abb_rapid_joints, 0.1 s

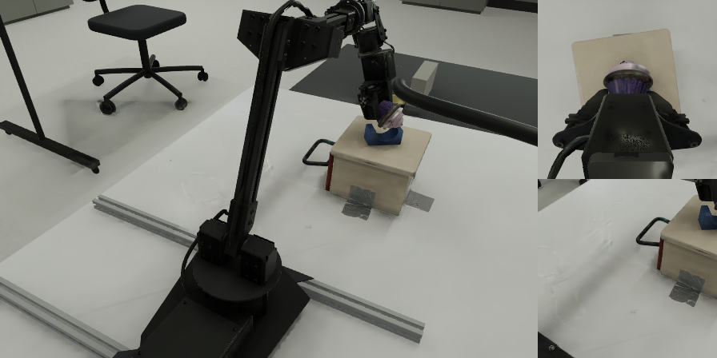R joints 1 20 -14 -20 86 99, 378 -54 166, -4 -34 -94, -99 12 0, 41. Camera -289 -205 497, 70 39 -60, 49 -87 1
MoveAbsJ [0.6,19.6,-13.9,-19.7,85.5,98.7], vmax, fine, tool0;
g_MoveTo 40.6;

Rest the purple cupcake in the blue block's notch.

MoveAbsJ [0.7,19.9,-12.6,-19.1,85.0,99.1], vmax, fine, tool0;
g_MoveTo 24.7;
